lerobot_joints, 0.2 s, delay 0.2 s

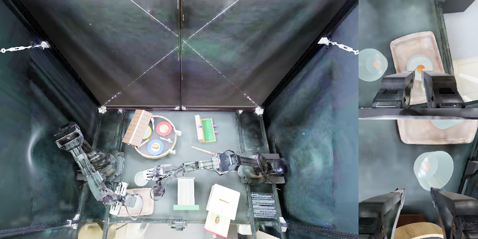R joints 7 43 -40 -2 61 -88, -71 170 115, -2 42 -91, -9 90 42, 35. L joints -55 -22 41 16 56 -53, -203 270 167, -8 -34 -94, -98 18 2, 8. Camera -221 -1 1245, 42 1 -91, 1 -100 0
{"right_j1.pos": 6.7, "right_j2.pos": 42.9, "right_j3.pos": -39.9, "right_j4.pos": -1.9, "right_j5.pos": 61.0, "right_j6.pos": -87.9, "right_grip.pos": 56, "left_j1.pos": -55.1, "left_j2.pos": -22.2, "left_j3.pos": 40.7, "left_j4.pos": 16.2, "left_j5.pos": 56.5, "left_j6.pos": -53.1, "left_grip.pos": 12}

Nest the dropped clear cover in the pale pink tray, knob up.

{"right_j1.pos": 6.5, "right_j2.pos": 45.6, "right_j3.pos": -41.8, "right_j4.pos": -1.4, "right_j5.pos": 59.6, "right_j6.pos": -87.8, "right_grip.pos": 55, "left_j1.pos": -55.1, "left_j2.pos": -22.2, "left_j3.pos": 40.7, "left_j4.pos": 16.2, "left_j5.pos": 56.5, "left_j6.pos": -53.1, "left_grip.pos": 13}
